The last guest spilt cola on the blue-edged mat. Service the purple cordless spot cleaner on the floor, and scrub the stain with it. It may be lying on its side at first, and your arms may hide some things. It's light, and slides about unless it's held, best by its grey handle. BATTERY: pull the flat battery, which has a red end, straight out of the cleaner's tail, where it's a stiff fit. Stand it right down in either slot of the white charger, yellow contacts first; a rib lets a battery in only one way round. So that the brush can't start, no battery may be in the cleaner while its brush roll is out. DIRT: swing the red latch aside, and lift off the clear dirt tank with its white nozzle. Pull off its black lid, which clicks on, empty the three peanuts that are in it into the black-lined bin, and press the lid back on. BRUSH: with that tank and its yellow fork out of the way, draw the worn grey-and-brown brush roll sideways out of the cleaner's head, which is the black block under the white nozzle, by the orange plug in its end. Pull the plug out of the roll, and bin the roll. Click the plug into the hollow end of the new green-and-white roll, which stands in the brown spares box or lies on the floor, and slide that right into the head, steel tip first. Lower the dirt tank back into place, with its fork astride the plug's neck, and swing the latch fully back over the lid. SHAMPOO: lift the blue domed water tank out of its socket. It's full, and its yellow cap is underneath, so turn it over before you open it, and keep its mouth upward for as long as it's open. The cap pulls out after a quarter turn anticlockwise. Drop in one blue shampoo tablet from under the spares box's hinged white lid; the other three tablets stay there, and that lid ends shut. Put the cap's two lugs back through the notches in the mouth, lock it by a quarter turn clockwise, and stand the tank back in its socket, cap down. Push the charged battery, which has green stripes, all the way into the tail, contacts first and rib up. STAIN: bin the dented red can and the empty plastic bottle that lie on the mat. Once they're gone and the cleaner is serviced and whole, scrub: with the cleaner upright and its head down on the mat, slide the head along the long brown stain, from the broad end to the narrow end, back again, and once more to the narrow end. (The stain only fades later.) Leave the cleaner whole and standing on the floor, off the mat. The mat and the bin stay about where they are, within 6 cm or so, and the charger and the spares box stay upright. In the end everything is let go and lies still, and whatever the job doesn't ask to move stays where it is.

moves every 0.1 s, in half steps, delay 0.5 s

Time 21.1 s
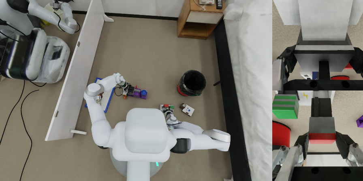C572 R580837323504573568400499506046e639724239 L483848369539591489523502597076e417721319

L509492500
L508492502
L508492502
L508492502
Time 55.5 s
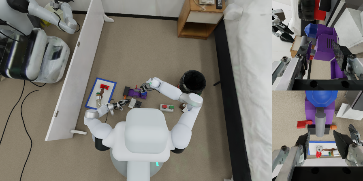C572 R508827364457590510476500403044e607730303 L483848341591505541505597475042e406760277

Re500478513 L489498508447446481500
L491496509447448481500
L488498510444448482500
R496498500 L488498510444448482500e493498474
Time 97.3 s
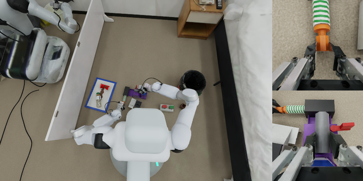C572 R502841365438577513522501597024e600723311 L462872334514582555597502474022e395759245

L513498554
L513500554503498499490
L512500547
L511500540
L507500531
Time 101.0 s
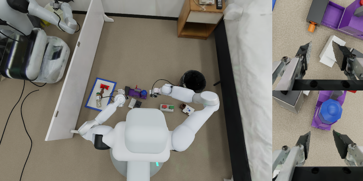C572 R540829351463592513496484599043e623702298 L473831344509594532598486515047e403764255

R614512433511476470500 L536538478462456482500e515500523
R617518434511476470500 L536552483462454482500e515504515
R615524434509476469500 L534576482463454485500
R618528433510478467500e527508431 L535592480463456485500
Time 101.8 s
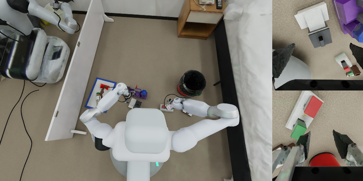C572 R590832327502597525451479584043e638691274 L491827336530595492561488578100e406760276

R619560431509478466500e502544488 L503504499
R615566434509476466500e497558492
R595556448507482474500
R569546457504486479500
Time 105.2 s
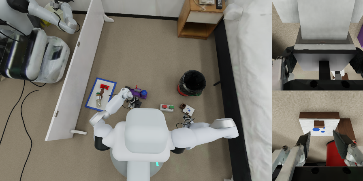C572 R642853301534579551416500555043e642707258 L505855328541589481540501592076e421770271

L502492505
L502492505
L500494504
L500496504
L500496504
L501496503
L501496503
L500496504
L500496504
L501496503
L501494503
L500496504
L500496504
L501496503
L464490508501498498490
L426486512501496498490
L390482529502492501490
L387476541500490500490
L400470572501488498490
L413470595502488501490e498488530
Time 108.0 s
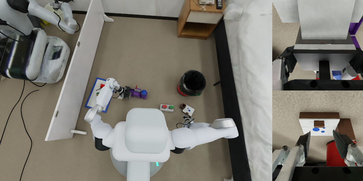C572 R642853301534579551416500555043e642707258 L475845358544589488527500596076e415763281

L508500502
hold
hold
L501498503
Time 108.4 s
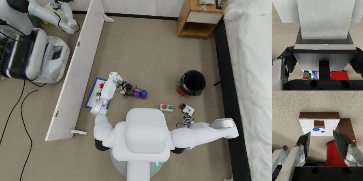C572 R642853301534579551416500555043e642707258 L482845371544589489524500597076e425761293

L501498503
L501498503
L501498503
L501498503
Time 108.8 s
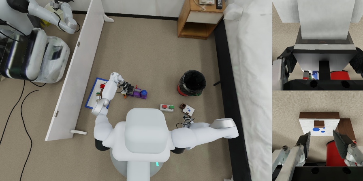C572 R642853301534579551416500555043e642707258 L484846370544589489524500597076e427762293

L501498503
L501498503
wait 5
L512502499
L522506498
L517512498
L504518497
L496520498
L499518497
L501520498
L499522497
L499526497
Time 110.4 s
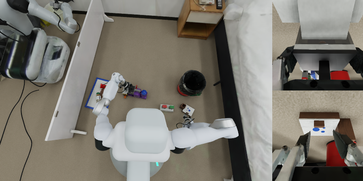C572 R642853301534579551416500555043e642707258 L487847370545589489524500597076e428762293

L501530498
L501532498
L499532497
L497526496
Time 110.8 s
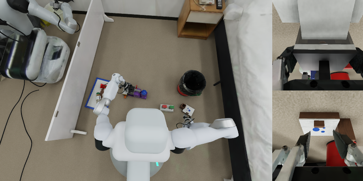C572 R642853301534579551416500555043e642707258 L486851370545589489524500597076e430762294

L499520497
L499510497
L499504497
L499504497
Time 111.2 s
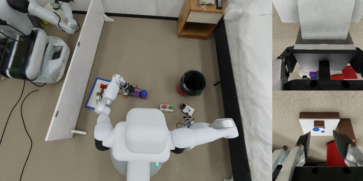C572 R642853301534579551416500555043e642707258 L487857370545589489524500597076e432762295

L499506497
L499504497
L499504497
L499504497
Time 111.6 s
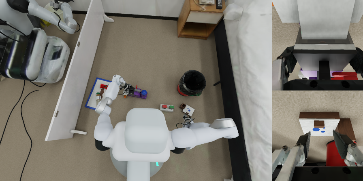C572 R642853301534579551416500555043e642707258 L487859370545589489524500597076e433762296

L499504497
L499504497
L499504497
L499504497
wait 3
L496498500500498500526
L493492501500498500526
L480462503500500500523
L466436505500500500508
L465420511512504508500
L476414512523508516500
L500422509542516528500
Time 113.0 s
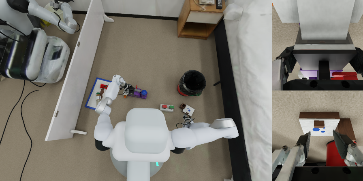C572 R642853301534579551416500555043e642707258 L487859371545589490523499597085e432762295

L514434507556522536500
L530444500561530534500
L530450500562534532500
L528458499560538531460
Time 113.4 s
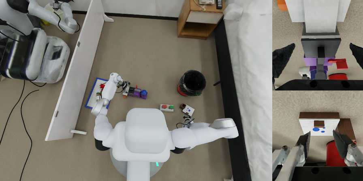C572 R642853301534579551416500555043e642707258 L480847373541591494524496597100e425762292

L529464497560542529460
L524472497556546527460
L523480494552548527460
L522484496548552525460
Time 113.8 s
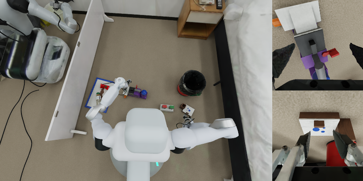C572 R642853301534579551416500555043e642707258 L481834376519594528543467584100e414763282

L520490497546556524460
L512496499543558527468
L510504498538560526482
L509504505534562526500e469466504
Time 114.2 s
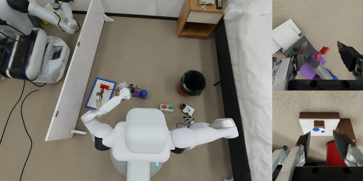C572 R642853301534579551416500555043e642707258 L486826378515577563573449546054e405761274

L505510507530562529500e477468513
L504512509525564531500
L502514510521564533500
L502516514518564534500
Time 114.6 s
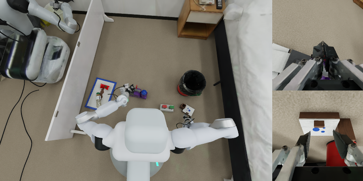C572 R642853301534579551416500555043e642707258 L492823378534556576589456492001e396754272

L503520513515564537500
L503522515510562541500
L505524516506562541500e542474580
L507526517501560546500e560474589
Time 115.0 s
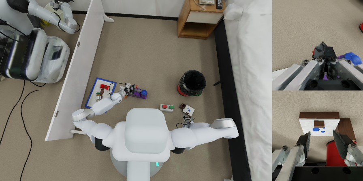C572 R642853301534579551416500555043e642707258 L497823378560549563579480442000e392747277

L503530520499556549500
L508528520496554552500
L504532518493552557500
L504540518493542553500
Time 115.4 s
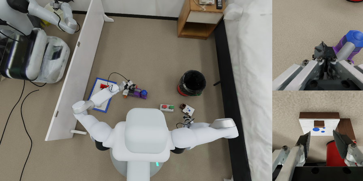C572 R642853301534579551416500555043e642707258 L500827378570563535542503409000e396739292

L502546517494532546500
L497554510498516526500
L501550512501502507500
L486540509
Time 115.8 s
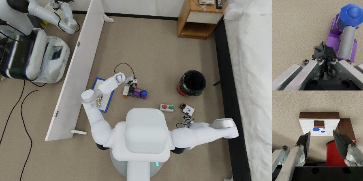C572 R642853301534579551416500555043e642707258 L503833379551586504497507400000e413732311

L491526504
L478510511
L467506512
L456504507e472508490
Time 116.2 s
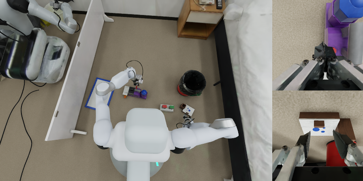C572 R642853301534579551416500555043e642707258 L506841380529596493475500403000e435729323

L449504498e462508487
L461504484
L472502476
L484494483
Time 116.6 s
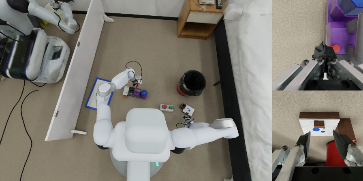C572 R642853301534579551416500555043e642707258 L504845381528596493476500403000e436731322

L488486492
L488462501
L481440506
L481420519
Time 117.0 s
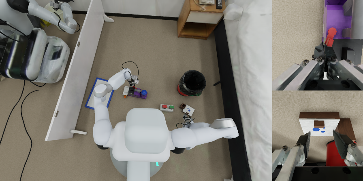C572 R642853301534579551416500555043e642707258 L495846380528596493476500403000e430731320

L484414528
L492446520
L498484508
L500504496
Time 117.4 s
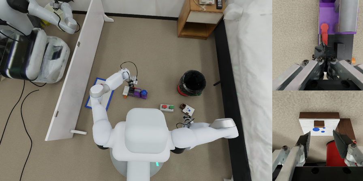C572 R642853301534579551416500555043e642707258 L491841378527596493476499403000e424729319

hold
hold
hold
hold
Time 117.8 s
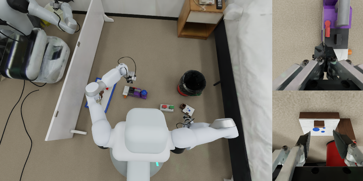C572 R642853301534579551416500555043e642707258 L489828382528596493476500403000e419722320

hold
hold
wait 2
R511524513
R522548527
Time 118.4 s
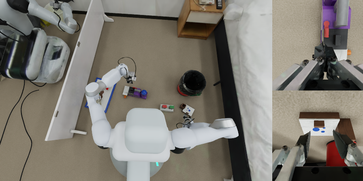C572 R642853301534579551416500555043e642707258 L489828382528596493476500403000e419722320

R524548533
R523538525e493534496
R519532519e496528487
R519528516
R508518511500500500495
R500506504500498500495
R500500500500498500495
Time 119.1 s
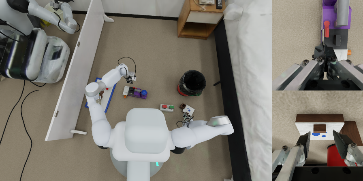C572 R645861306533579551416500554043e640713262 L489828382528596493476500403000e419722320

R501500498500500500495
R501502498500500500495
R501502498500500500495
R501500498500500500495
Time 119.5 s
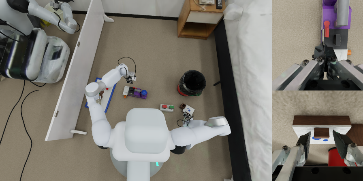C572 R647865309534579551416500555041e639717262 L489828382528596493476500403000e419722320

R498500499499500502495
R498500499499500502495
R500500500500500500495
R499500502500500500495
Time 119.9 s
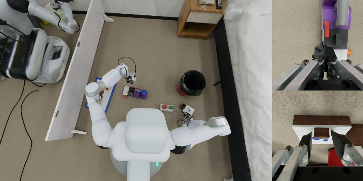C572 R647865309534579552416500554035e639717262 L489828382528596493476500403000e419722320

R500500500500500500495
R500498500500500500495
R500498500500500500495
R503482504491500504508
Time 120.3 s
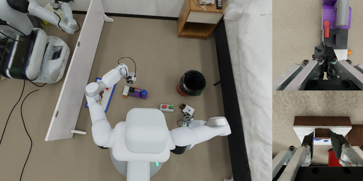C572 R647865308533579551416500554029e639717261 L489828382528596493476500403000e419722320

R503466506483500511500
R508450515476502517500
R510442523473502518500
R518440539475502518500e514450455
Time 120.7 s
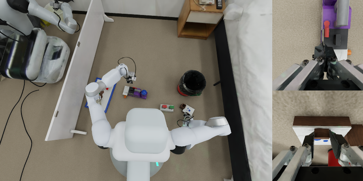C572 R647865309533579551416500554028e639716261 L489828382528596493476500403000e419722320

R521444547476502519500e508470471
R529450558477502518500
R534456560476502517500
R534468560479500514500
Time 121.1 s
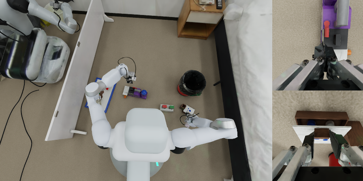C572 R648860308525589537416501554028e642707257 L489828382528596493476500403000e419722320

R533476558483500511500
R525484542486502509500
R522488536493502505500
R512494520496500503514
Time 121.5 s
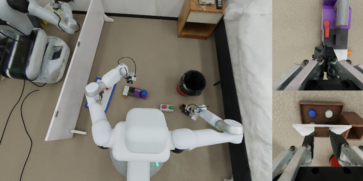C572 R651850314511598516416501554028e644700253 L489828382528596493476500403000e419722320

R508496511500500500514
R501498503500500500510
hold
hold
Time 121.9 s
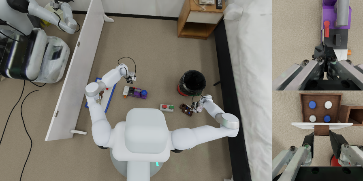C572 R656847321503600503416501554028e642702261 L489828382528596493476500403000e419722320

hold
hold
R496476498
R495452493
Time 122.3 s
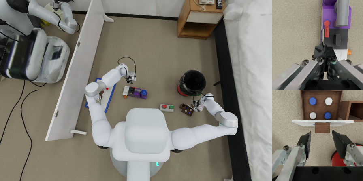C572 R657846323502600502416501554040e641703263 L489828382528596493476500403000e419722320

R476446472
R457454448
R462476465
R480492492
R493498505
hold
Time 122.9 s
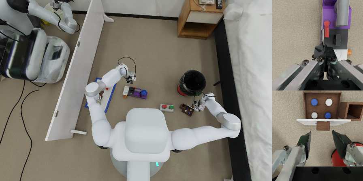C572 R657840321503600502416502554040e643700259 L489828382528596493476500403000e419722320

hold
hold
R463500515498512508500
R425500527496522516500
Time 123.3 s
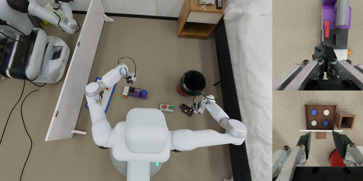C572 R652836315502600502416501554040e644696251 L489828382528596493476500403000e419722320

R394498544493528521500
R380498546492532525500
R375498550492532525539
R382498545490532524539
R380500544491532522528
R380502544491532522509e487534534
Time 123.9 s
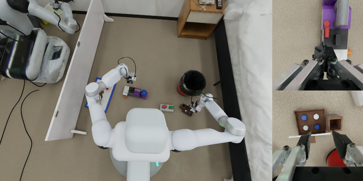C572 R642836319494600499423496564040e644698254 L489828382528596493476500403000e419722320

R378500540490532524500e485538528
R377500542492532525500
R379502543493532523500
R379502543491532522500
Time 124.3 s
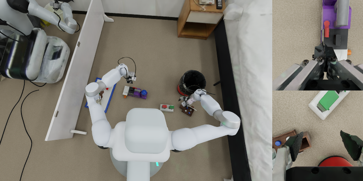C572 R615835329475597497443488581074e641701264 L489828382528596493476500403000e419722320

R377502542491530522500
R377502542493532523500e476548524
R377502542492532525500e476554517
R375502541491534527500
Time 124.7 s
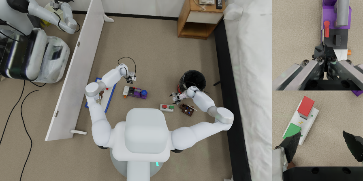C572 R589834338458591499467486593079e638708272 L489828382528596493476500403000e419722320

R374502543490534524500
R378502540490534524500
R402502533492528520500
R431504521494520515500e478546500
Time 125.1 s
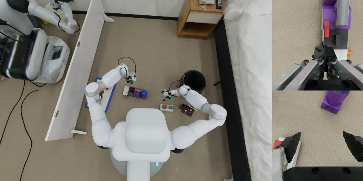C572 R563834347443582505492488599079e633715278 L489828382528596493476500403000e419722320

R469504511496510507500e489530494
R492504503
R504504502
R502504501
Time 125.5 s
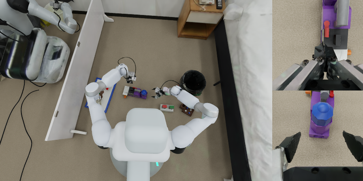C572 R538833356431571515518496598079e628724282 L489828382528596493476500403000e419722320

hold
hold
R503502499
R503502499
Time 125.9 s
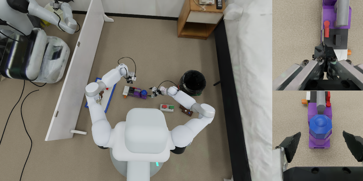C572 R531833359429568518524499597079e625730283 L489828382528596493476500403000e419722320

hold
R489518503
R478534509499500497500
R469540509
R469538509
R474538507
R475534505
R482528504
R485520503
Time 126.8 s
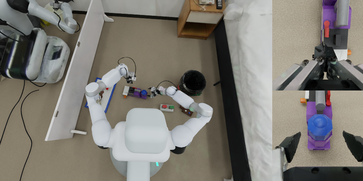C572 R528836360429568518525499597079e622732285 L489828382528596493476500403000e419722320

R495512502498500499460
R498506499498498499460
R503504499500500500460
R503502499500500500460
